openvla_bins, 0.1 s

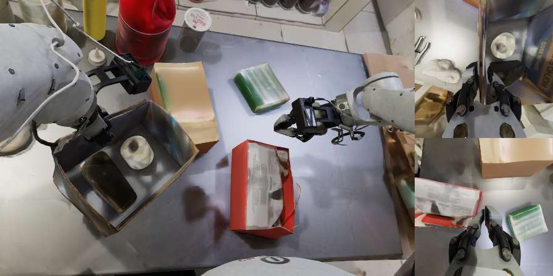R 170 -20 862, -86 25 44, -14 -95 27, 0. L -194 -10 652, 1 26 96, 63 74 -21, 12. Camera 857, 29 -33 -90

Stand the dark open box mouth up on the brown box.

128 128 128 128 128 128 0 134 121 131 132 124 114 0
